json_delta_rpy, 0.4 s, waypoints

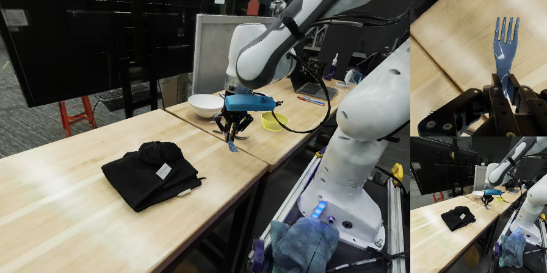R 331 19 77, 0 2 -100, 68 74 2, 15. Camera 42 587 458, 48 -70 -52, -80 -60 7

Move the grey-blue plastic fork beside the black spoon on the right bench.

{"arm": {"position": {"x": -61.4, "y": -144.6, "z": -10.3}, "rotation": {"roll": -1.2, "pitch": 0.1, "yaw": -5.4}, "grip": 0.01}}
